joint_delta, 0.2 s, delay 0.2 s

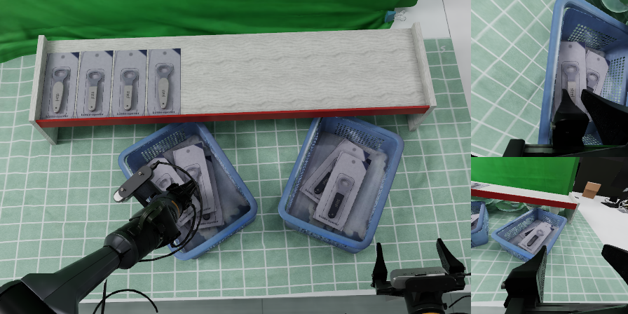R joints 4 2 1 -15 25 5, 174 -309 140, 92 -4 -39, 3 -99 16, 100. L joints -39 94 -46 35 31 -109, 297 138 57, 43 0 -91, 59 -76 28, 29. Camera 28 11 1024, 35 -1 -94, -2 -100 0

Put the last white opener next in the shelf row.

L497545500548467443499
